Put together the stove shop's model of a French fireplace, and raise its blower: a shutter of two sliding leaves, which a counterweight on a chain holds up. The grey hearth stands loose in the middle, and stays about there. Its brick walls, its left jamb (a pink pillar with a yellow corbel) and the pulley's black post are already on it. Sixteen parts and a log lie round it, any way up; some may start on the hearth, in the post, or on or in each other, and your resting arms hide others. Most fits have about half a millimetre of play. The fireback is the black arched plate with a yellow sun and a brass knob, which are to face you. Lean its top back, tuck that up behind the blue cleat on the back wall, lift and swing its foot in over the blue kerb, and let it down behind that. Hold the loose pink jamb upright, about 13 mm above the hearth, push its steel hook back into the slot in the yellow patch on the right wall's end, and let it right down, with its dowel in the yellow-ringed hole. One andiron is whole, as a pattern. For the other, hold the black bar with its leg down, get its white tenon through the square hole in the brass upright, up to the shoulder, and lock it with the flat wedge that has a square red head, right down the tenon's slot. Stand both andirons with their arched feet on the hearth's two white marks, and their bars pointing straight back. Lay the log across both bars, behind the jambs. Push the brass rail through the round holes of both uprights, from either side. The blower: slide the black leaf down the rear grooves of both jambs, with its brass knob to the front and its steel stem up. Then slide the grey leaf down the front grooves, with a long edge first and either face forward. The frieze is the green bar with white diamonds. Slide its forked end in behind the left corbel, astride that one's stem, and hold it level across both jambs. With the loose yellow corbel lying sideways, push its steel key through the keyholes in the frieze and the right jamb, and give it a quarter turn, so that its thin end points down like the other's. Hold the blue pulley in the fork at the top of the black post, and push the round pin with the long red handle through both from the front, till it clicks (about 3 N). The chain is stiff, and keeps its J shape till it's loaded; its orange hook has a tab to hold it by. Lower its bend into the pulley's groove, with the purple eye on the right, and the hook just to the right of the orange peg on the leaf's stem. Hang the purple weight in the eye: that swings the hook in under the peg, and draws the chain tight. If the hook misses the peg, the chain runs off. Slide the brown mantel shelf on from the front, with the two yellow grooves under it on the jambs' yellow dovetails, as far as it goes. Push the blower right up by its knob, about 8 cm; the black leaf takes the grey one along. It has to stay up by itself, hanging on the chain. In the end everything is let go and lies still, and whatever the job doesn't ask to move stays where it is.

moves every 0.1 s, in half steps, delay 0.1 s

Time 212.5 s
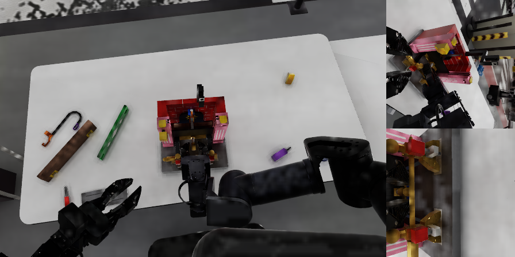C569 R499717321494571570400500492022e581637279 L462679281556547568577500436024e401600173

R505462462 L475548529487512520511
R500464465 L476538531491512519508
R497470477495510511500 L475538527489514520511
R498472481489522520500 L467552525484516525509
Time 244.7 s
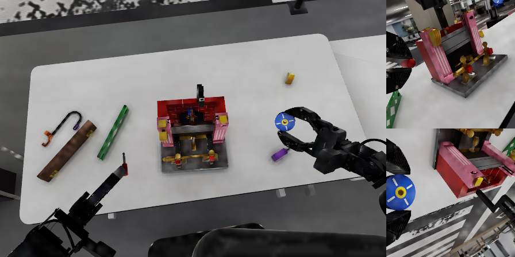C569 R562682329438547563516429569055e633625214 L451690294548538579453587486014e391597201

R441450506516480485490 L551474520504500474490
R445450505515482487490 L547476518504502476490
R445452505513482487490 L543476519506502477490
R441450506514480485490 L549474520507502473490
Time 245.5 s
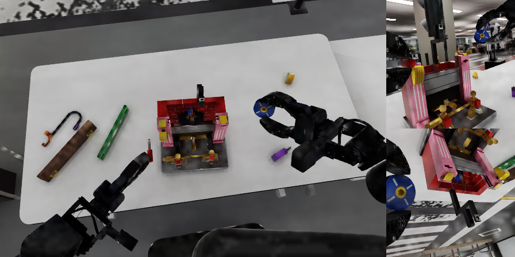C569 R544667332435551557484418555055e636625227 L470679301560514579486599493014e395609203

R450456504513482489490 L542480514503500478490
R442454502514478483490 L553474519505502472490
R452454505515482487490 L544478515506502477490
R450458502515482489490 L539478518505500479490
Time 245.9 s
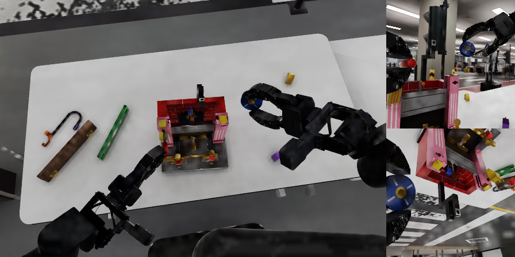C569 R534659333434553554469416544055e635626237 L480673304562500579505600497014e399617205

R444460503516478483490 L551474520505500472490
R452462501513482489490 L545476517503502478490
R452464501513482489490 L541480516503502478490
R443466499516478483490 L551474520505502472490
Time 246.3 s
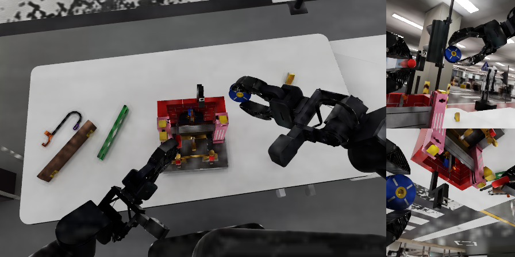C569 R526653334434555551456416532055e633627246 L489668308561487578522598499014e404625208

R452468501513482487490 L544480515505502479490
R453476499513482487490 L541480516505502479490
R449480500514480485490 L549476520504502474490
R453482497513484489490 L546478515503502478490
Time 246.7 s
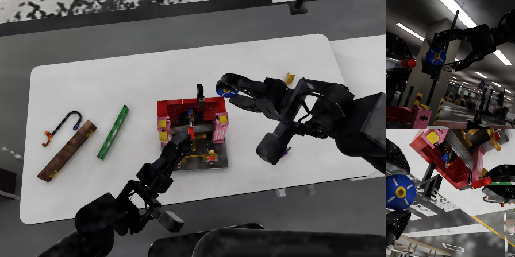C569 R517649335434558548443420518055e628629256 L498663312559473576539592503014e411632212

R457484498513484489490 L525490523501500486490
R456490494512482486490 L515494530500500490490
R459488498511484488490 L513492530502500492490
R470490497508488492490 L509496521
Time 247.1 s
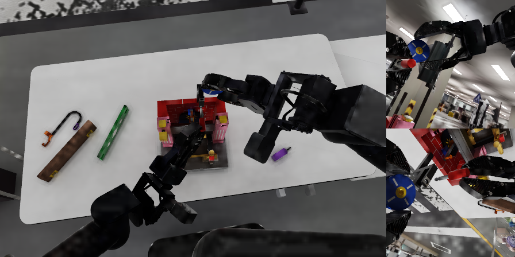C569 R509647335434560546434425505055e622630263 L504660316556466576549587504014e417637216

R478500497505492495490 L506498510
R484506496505494495490 L501500504e509508496
R487510495503494495490 Le507506496
R485508494503494497490 L500504500
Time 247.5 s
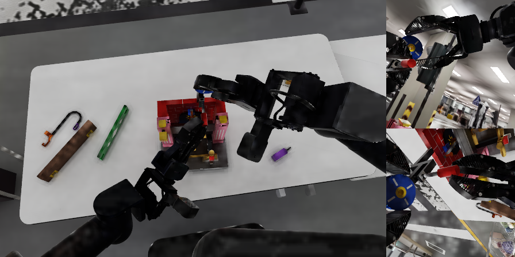C569 R505648336435561546431428499055e619630267 L505659319555465575549587504014e419639218

R487508495503494497490 L502504499
R487508495503494497490 L502504499
R489504495502494499490
R493500494
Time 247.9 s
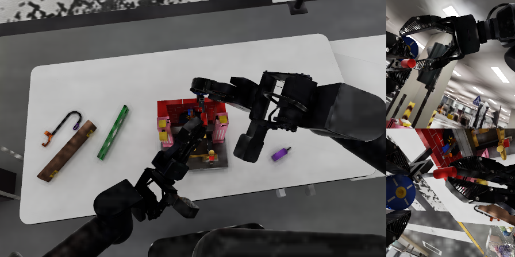C569 R503650336435562545429429496055e617631268 L505659319555465575549587504014e419639217

R497498495
R497496495
R497496495
R497496495
R497498495
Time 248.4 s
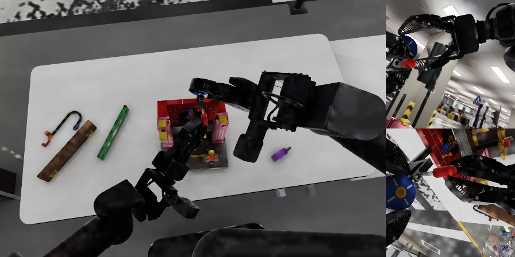C569 R503650336435562545429429495055e617631268 L505659318555465576549587504014e419639217

R499500496
hold
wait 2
L499500504500498498490
L498498510500494498490
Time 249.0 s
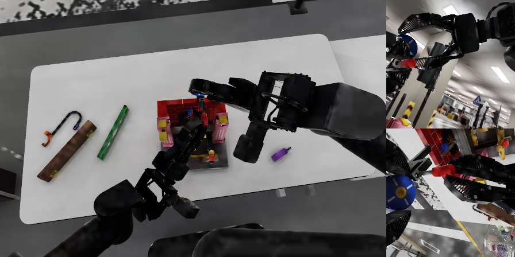C569 R503650335435562544429429494055e617631269 L505659319555465576550587504014e419639217

L498498508
hold
L500498502
L499498504
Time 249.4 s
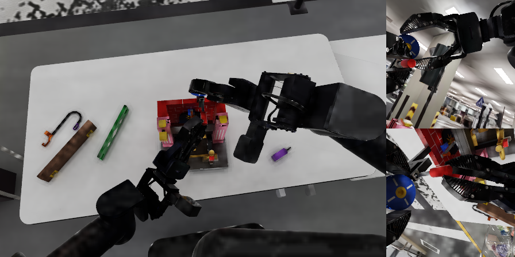C569 R503650335435562544429429494055e617631268 L505659320553465577550587505014e420640217

L499498506
L500498508
L500498508
L498498508
L499498506
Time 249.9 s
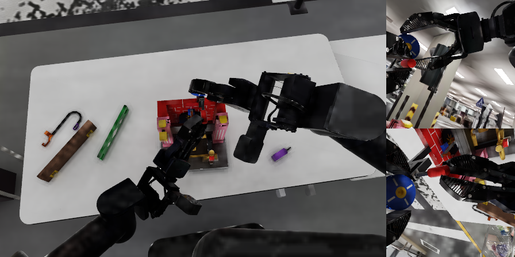C569 R503650335435562544429429494055e617630268 L505659321553464577550586505014e421640218

L499498504
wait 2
R501498502
R503498505500496500490
R503498505
R506498508
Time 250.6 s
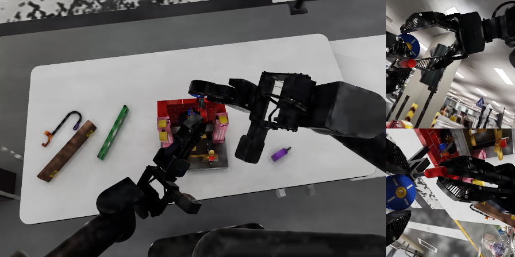C569 R503650335434562543430429493055e617630269 L505659321553464577550586505013e421640218

R501496504
R501498504
R501502502
R501506502
R501510502
R501512502
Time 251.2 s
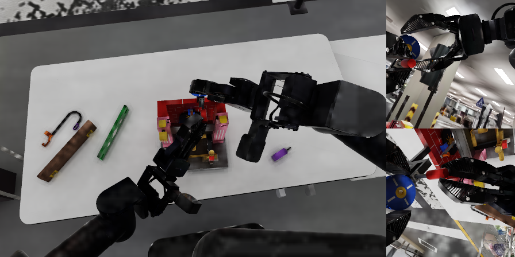C569 R503650335434561543430429493055e618630269 L505659321553464577550586505013e421640218

R501512502
R500514500
R500512500
R500512500
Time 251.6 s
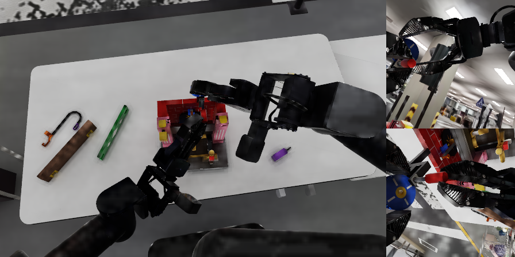C569 R503652336434561543430429493055e618630268 L505659321553464577550586505013e421640218

R500508500
R500506500
hold
hold
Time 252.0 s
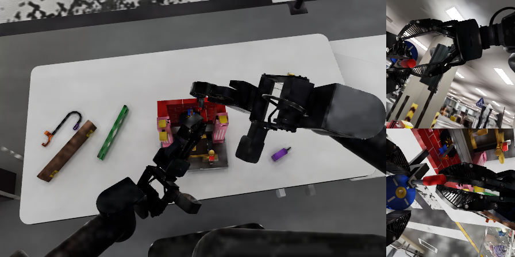C569 R503653336434562543430429493055e618630268 L505659321553464577550586505013e421640218

R498508500
R498514500
R498514500
R500514500
R500514500
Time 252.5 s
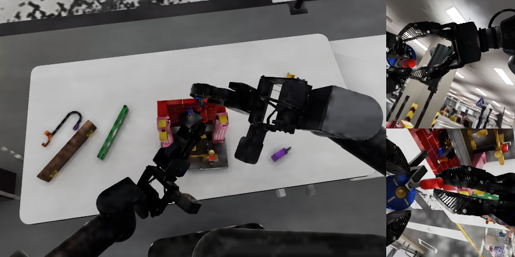C569 R503656336434562543430429493055e618631267 L505659321553464577550586505013e421640218

R500514498
R500514498
R498516500
R498516500
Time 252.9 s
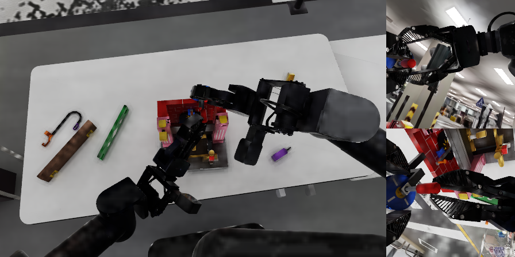C569 R503658336434561543430429493055e618631266 L505659321553464577550586505013e421640218

R498508500
hold
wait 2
L499502504
L498502508
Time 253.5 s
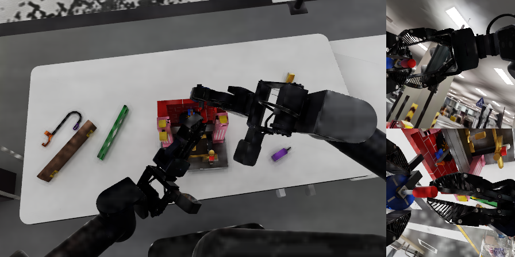C569 R503660336434562543430429493055e618632266 L505659321553464577550586505013e421640218

L500500510
L500500510
L500502510
L500502510
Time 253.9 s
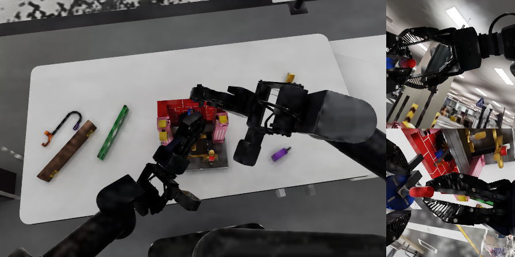C569 R503660336434562543430429493055e618632266 L504659323553464577550586506013e421640219

L501500506
L500500502
hold
hold
R500500500500500500514
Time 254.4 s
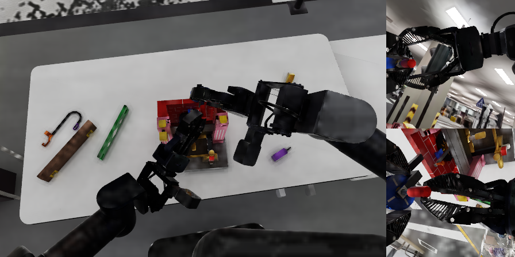C569 R503660336434562543430429493055e618632266 L504659324553464577550586506013e422640220

R500500500500500500511
R500500500500500500509
hold
hold
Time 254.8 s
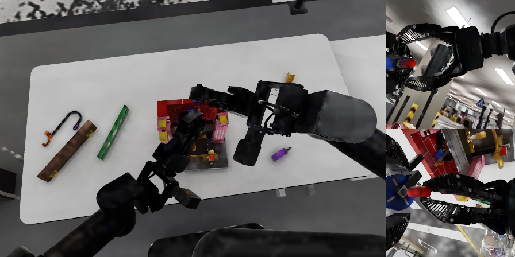C569 R503660336434562543430429493065e618632266 L504659324553464577550586506013e422640220

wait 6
L501502506
L500502510
L499500512
L499500512
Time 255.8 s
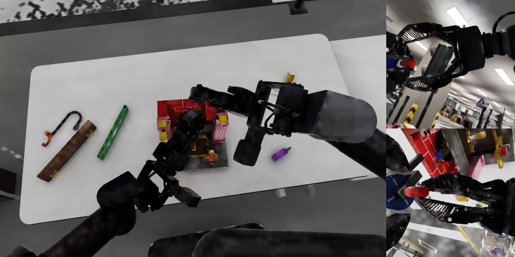C569 R503660336434562543430429493065e618632266 L504659325553464577550586506013e422640221

L499500514
L499500514
L500500508
L501502504
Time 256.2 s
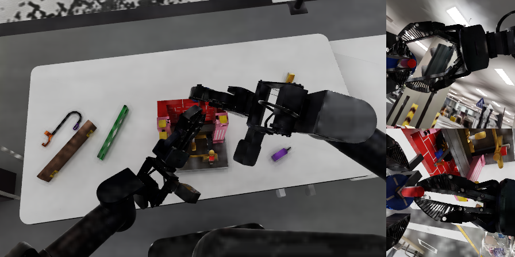C569 R503660336434562543430429493065e618632266 L504659327553464577550586505013e423641222

hold
hold
hold
L500500502500500502514
L500500502500500502511
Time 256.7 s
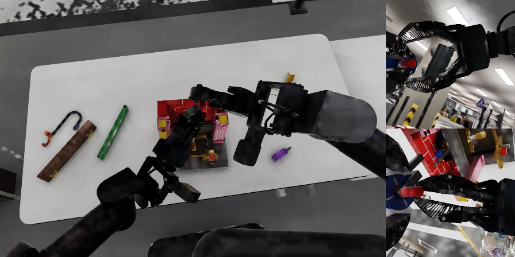C569 R503660336434562543430429493065e618632266 L504659328553464577550586505014e423641222

L500500500500502500509
L500500500
hold
hold
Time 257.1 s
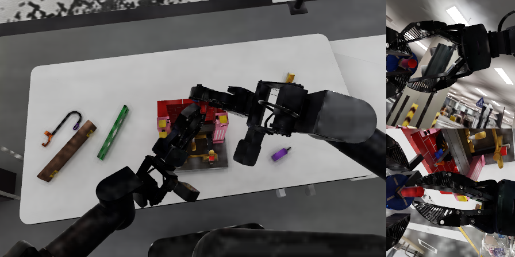C569 R503660336434562543430429493065e618632266 L504659328553464577550586505023e423640223

hold
L508496485
L512494476
L511498472
L504502483
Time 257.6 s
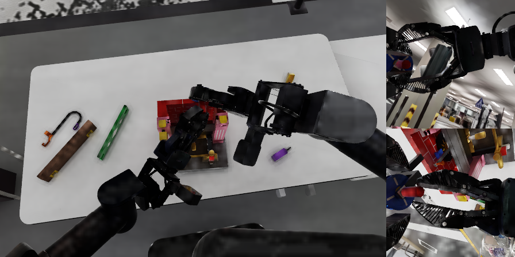C569 R503660336434562543430429493065e618632266 L505658325553464576550586506023e422640221

L503502486
L505500487
L506500483
L506502483
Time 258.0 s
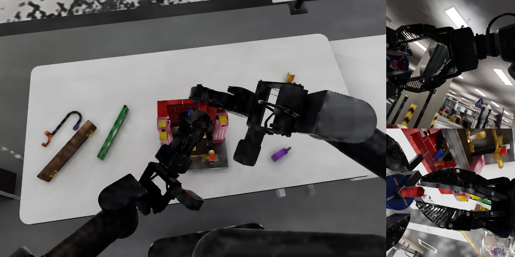C569 R503660336434562543430429493065e618632266 L507658323553464576550586506023e422640219

L506502485
L505502487
L502504492500500502476
L499504496500500502476
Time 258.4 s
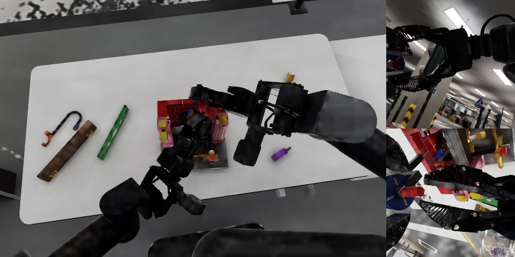C569 R503660336434562543430429493065e618632266 L508657320553464576550586506019e421640218

L499504498500500502485
L500504498
L500504498
hold
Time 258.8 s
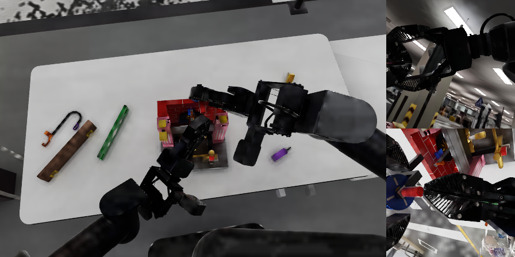C569 R503660336434562543430429493065e618632266 L508657320554464576550587506000e421640218

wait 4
L499500504
L498500510
L499500512
L499496512
L500496510
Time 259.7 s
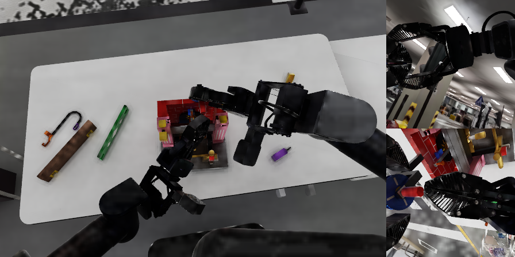C569 R503660336434562543430429493065e618632266 L507658321554465577549587505000e421640218

L500496510
L500496510
L498496510
L498496510
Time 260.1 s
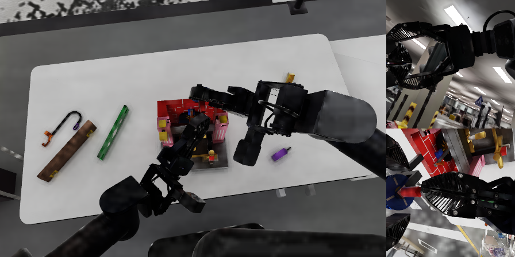C569 R503660336434562543430429493065e618632266 L508658322554465576549587505000e422640219

L500496510
L500496510
L497496512
L500500500
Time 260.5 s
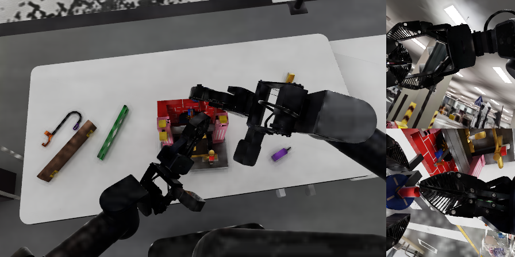C569 R503660336434562543430429493065e618632266 L508658322554465576549587505000e422641219

L500500500500500500500
hold
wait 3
R520482486 L501498471500500500530
R539464474 L501500443500498500530
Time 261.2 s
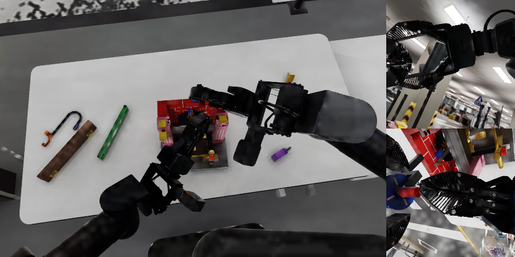C569 R504659335434562543430429493065e618631266 L508658322554465576549587505002e422640219

R535470484 L504502448499500498524
R530480485489508510500 L476506470493490486509
R534484477479516520500 L444508484489480477500
R536490480476518521500 L435518488485476476500
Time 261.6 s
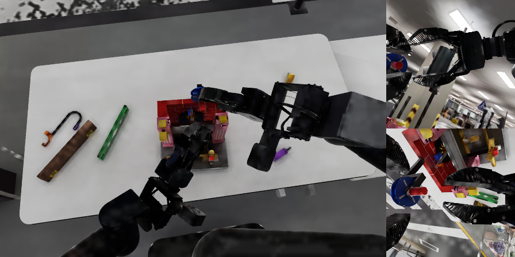C569 R510653331432560542433425499065e625628261 L504659314548464580555584505029e420640212

R529498482476518521500 L431516496487476476500
R528502486476518521500 L431516498488476474500
R527504484477518519500 L429520497487478476500
R519504490485512511500 L457516498491486486500
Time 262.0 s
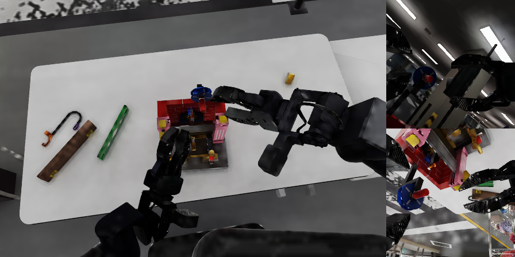C569 R515652327428556541447418521065e630627252 L490662314526465590568573508029e420640206

R515504489485510513500 L455516497493486486500e510504478
R519504490481514518500 L438520500491480479500
R518506492485510511500 L451520498491484486500
R519506490485510511500 L453518499493486486500
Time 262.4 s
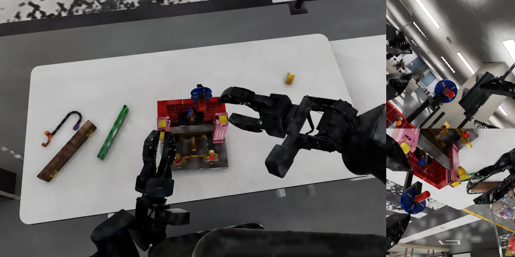C569 R518653325426553540459416535065e633627246 L479666314512469594575565512029e421641202

R521504489482514516500 L438520500491482479500
R519508490485512513500 L451520498491484486500
R517508490485512513500 L451520498491486486500
R519506488482514516500 L438524501491482479500
